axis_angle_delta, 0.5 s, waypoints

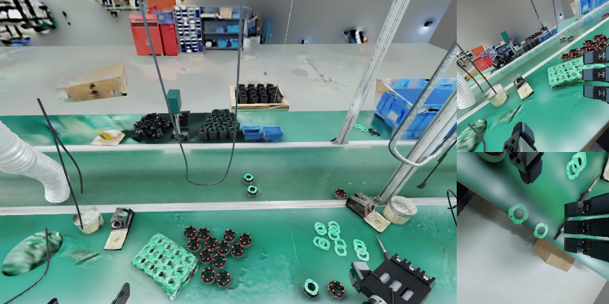R 263 -449 69, -12 -8 -99, 11 99 -9, 73, tips -113 -55 137, -130 -138 139, -105 -158 137, -79 -175 130. L 218 409 141, 89 29 -35, 30 -95 -3, 114, tips -111 41 144, -161 174 130, -136 197 130, -109 215 122. Base. Camera 41 2 819, 75 0 -66, 0 -100 0

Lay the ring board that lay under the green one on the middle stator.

right position: -2.8 -2.9 -2.3; rotation: 0.01 -0.10 -1.00 43.7; gripper: 7.2; thumb: 0.0 0.0 0.0; index: -0.1 -0.1 0.0; middle: 0.1 0.1 0.0; ring: 0.0 0.0 0.0
left position: 0.0 0.0 0.0; rotation: -0.68 -0.73 0.05 0.1; thumb: 0.0 0.0 0.0; index: 0.0 0.0 0.0; middle: 0.1 -0.1 0.0; ring: 0.0 0.0 0.0
base: 0.0 0.0 0.0
